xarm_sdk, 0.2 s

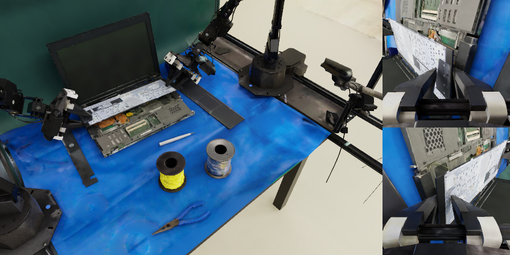R 170 -141 47, 1 78 -63, 25 60 76, 19. L 201 170 50, -21 -77 -60, -14 64 -76, 20. Camera -537 343 747, 52 -43 -73, -63 -77 0
right.set_servo_cartesian([170.3, -140.6, 46.9, 129.6, -11.2, 170.4])
right.set_gripper_position(262)
left.set_servo_cartesian([201.1, 170.4, 50.3, -128.5, -14.1, 175.4])
left.set_gripper_position(272)

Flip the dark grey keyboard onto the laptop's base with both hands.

right.set_servo_cartesian([165.8, -138.2, 42.4, 129.0, -11.8, 170.7])
right.set_gripper_position(159)
left.set_servo_cartesian([197.5, 167.4, 45.2, -127.9, -14.5, 175.2])
left.set_gripper_position(178)
